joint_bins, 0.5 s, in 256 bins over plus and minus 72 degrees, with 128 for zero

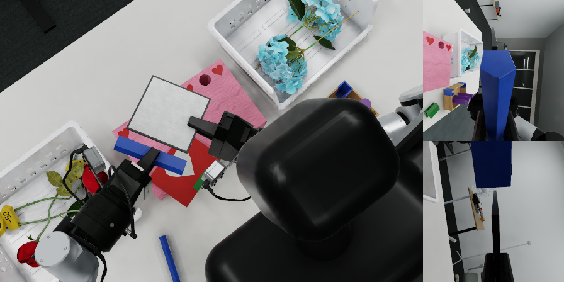R joints -24 -39 66 -124 -102 -47 105, 311 10 344, 85 53 5, 7 -21 97, 5. L joints -15 80 -28 -122 167 28 115, 297 117 368, 30 -93 -22, 7 -20 98, 17. Camera 104 121 1354, 15 -11 -98, -60 -80 0

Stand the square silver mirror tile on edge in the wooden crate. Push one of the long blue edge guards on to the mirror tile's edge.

128 128 128 128 128 128 128 0 122 128 124 131 126 130 125 0
